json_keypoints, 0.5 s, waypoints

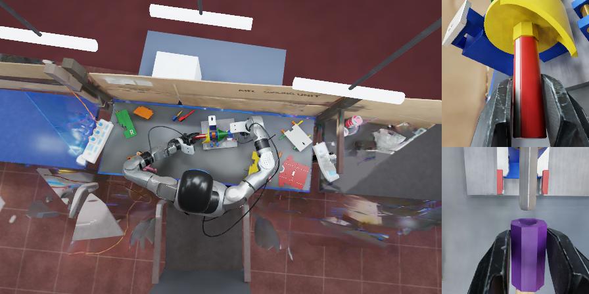R 330 -142 75, -6 25 -97, 97 25 1, 24. L 275 76 71, 57 -75 -34, -68 -18 -71, 19. Camera 55 -72 1270, 15 2 -99, 15 -99 0
{"right": {"points": [337.7, -172.2, 190.9, 309.1, -147.3, 74.9, 351.7, -136.0, 75.2]}, "left": {"points": [206.8, 165.8, 112.3, 261.6, 72.4, 57.1, 287.9, 79.5, 84.8]}}

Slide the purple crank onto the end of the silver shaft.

{"right": {"points": [335.5, -169.0, 191.3, 319.2, -139.8, 75.6, 338.5, -134.7, 75.9]}, "left": {"points": [206.8, 165.8, 112.3, 268.0, 74.1, 63.9, 281.5, 77.8, 78.1]}}
